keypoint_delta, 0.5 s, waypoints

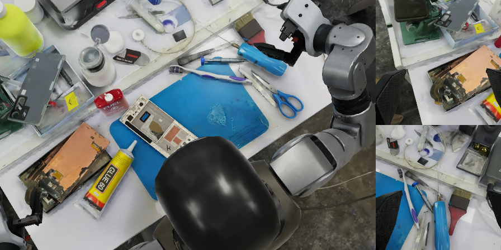R 153 819 340, -69 58 44, 54 1 84, 82. L -313 834 28, -18 59 79, 97 -2 24, 82. Camera 1007, 0 98 19, 100 0 0

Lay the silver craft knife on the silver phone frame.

R506515500511516495511515495
